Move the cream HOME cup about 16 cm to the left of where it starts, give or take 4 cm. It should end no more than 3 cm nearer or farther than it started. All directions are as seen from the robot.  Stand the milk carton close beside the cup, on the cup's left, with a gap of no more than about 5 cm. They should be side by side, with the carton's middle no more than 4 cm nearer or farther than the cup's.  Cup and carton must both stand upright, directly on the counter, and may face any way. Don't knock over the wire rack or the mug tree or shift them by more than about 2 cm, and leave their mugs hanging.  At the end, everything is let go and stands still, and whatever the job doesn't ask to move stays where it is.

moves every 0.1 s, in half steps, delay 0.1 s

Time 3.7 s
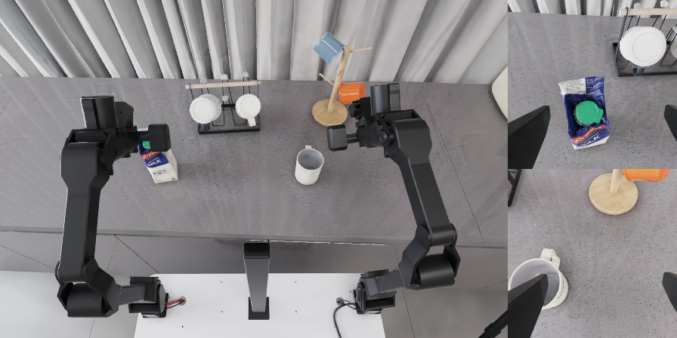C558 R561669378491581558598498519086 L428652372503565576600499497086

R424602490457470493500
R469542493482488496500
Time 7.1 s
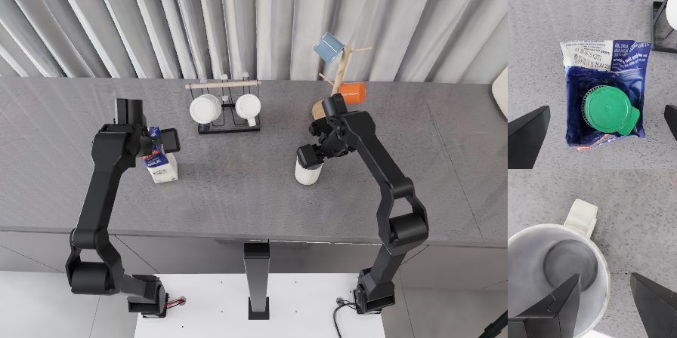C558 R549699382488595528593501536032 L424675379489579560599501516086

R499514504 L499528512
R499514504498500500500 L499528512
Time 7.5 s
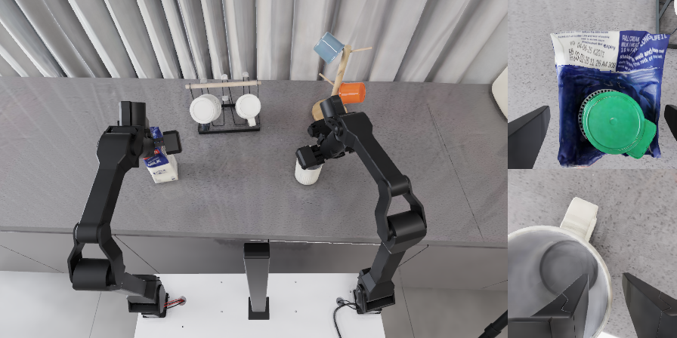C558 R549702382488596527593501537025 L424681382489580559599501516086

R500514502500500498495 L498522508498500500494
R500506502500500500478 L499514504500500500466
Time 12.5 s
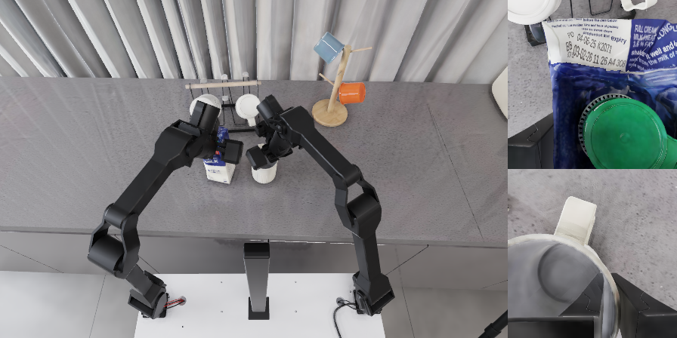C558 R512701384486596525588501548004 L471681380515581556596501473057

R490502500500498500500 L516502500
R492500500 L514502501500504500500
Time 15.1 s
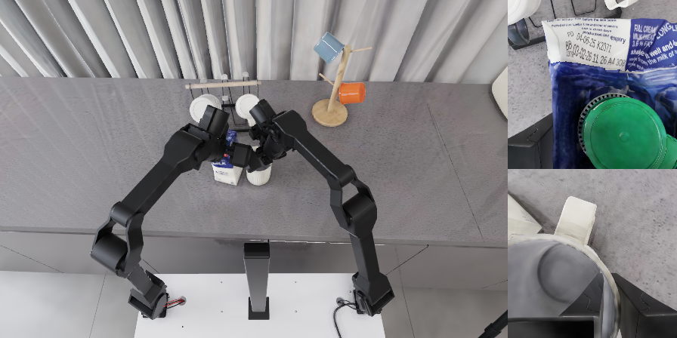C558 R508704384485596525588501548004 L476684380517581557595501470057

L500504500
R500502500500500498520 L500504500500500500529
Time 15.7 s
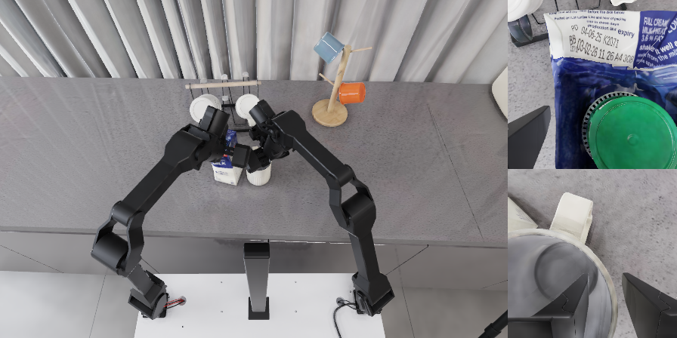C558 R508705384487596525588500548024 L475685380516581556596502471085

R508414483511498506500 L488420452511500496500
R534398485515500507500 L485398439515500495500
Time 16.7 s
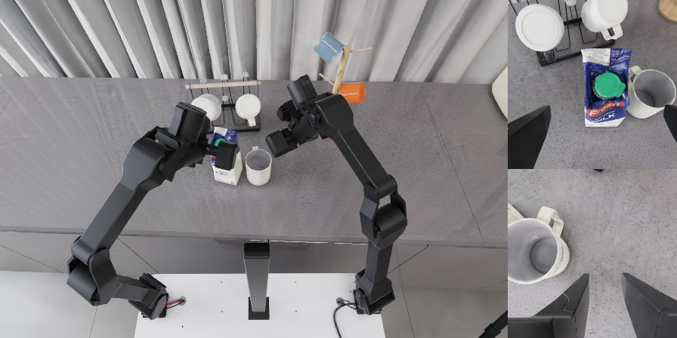C558 R524678383478590537587501549024 L470658366521571567595501469085

hold
hold
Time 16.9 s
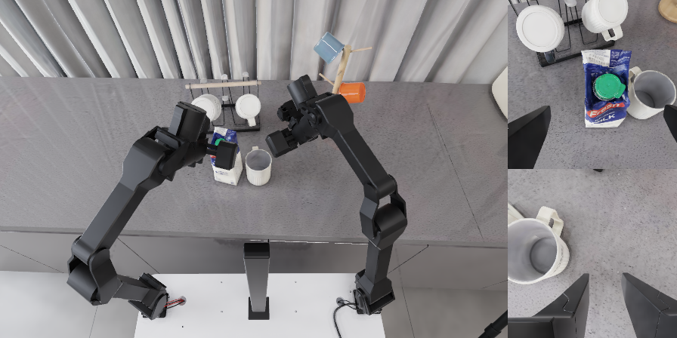C558 R524678383478590537587501549024 L470658367521571568595502469085

hold
hold
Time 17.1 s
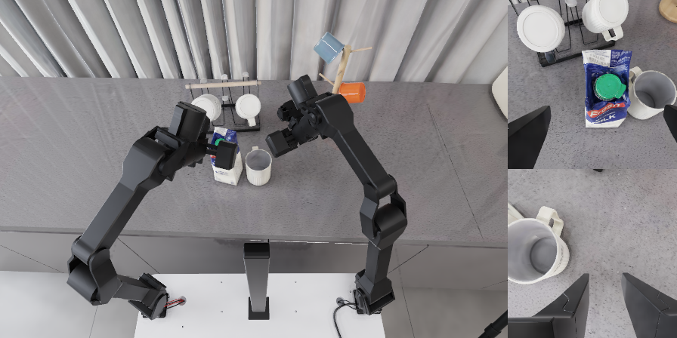C558 R524678383478590537587501549024 L469658367521571568595502469085

hold
hold
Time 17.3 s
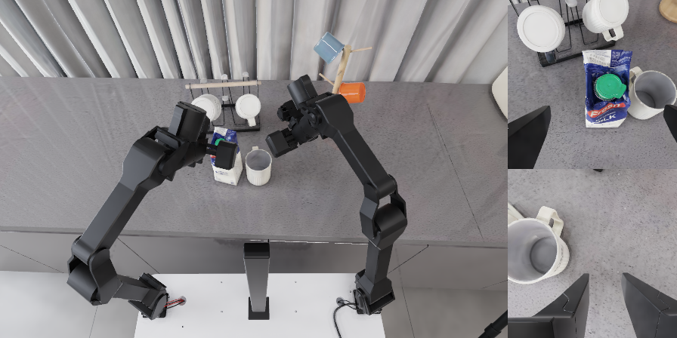C558 R524678383478590537587501549024 L469658367521571568595502469085

hold
hold
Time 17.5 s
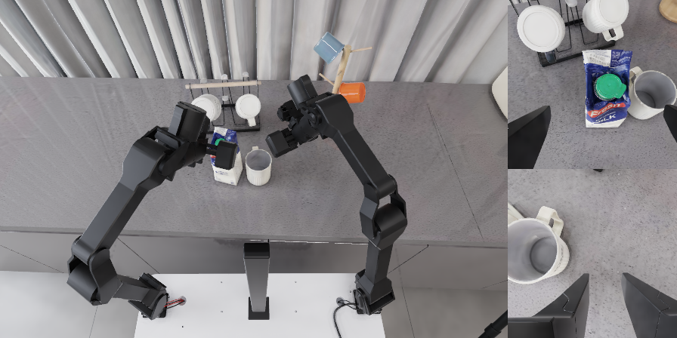C558 R524678383478590537587501549024 L469658367520571568595502469085

hold
hold
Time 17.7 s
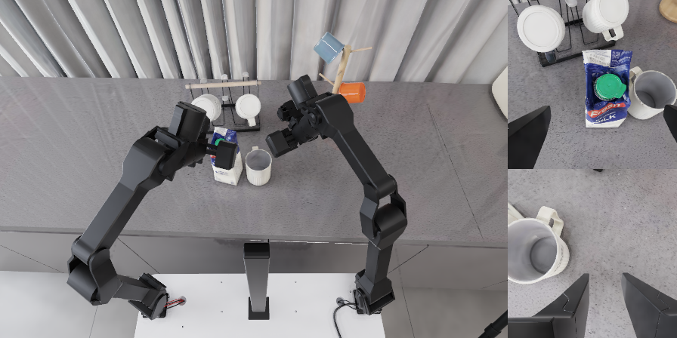C558 R524678383478590537587501549024 L469658367520571568595502469085

hold
hold
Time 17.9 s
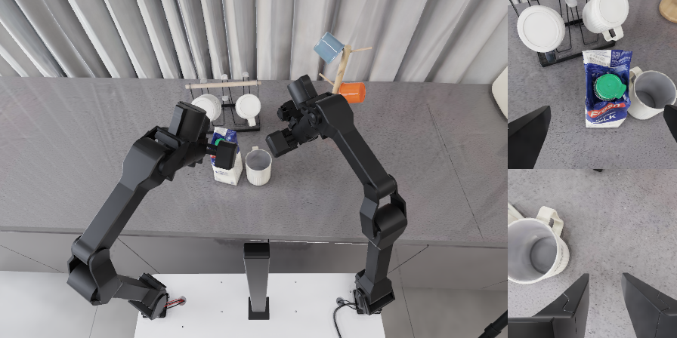C558 R524678383478590537587501549024 L469658367521571568595502469085

hold
hold
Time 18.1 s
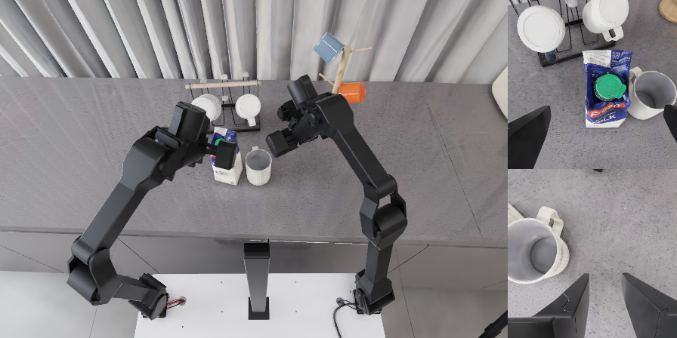C558 R524678383478590537587501549024 L469658367521571568595502469085

done
